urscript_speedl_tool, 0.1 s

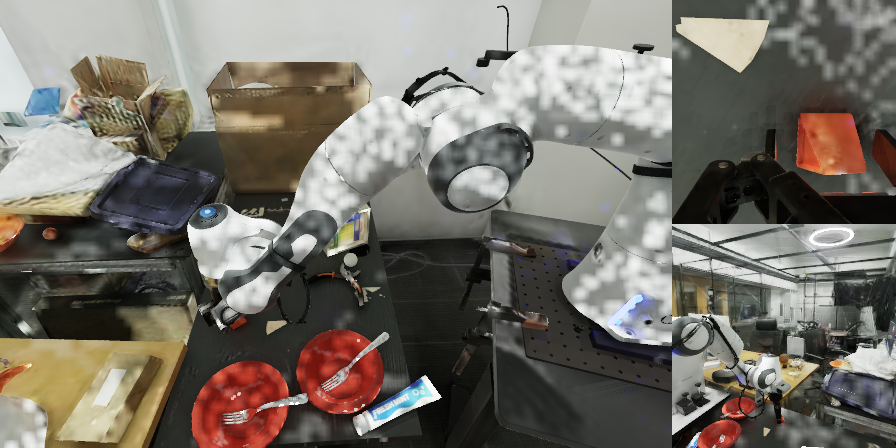R -244 708 511, -5 100 9, -79 2 -61, 71. Camera 725, 0 63 78, 100 0 0

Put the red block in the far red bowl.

speedl(in_tool([-0.002, 0.004, 0.000, 0.00, 0.00, 0.00]), a=5)
rq_move(46)
